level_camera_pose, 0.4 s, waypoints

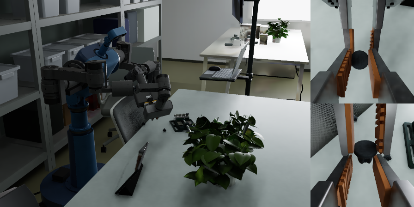R -3 693 1673, -15 69 71, 95 -10 30, 19. L -9 674 1692, 31 60 -73, -95 11 -31, 16. Camera 805, 0 34 94, 100 0 0
R499673668485569571595490530019 L498668673531560427405511469016

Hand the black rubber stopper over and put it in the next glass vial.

R500669663485569571595489531028 L498668673531560427405511469013
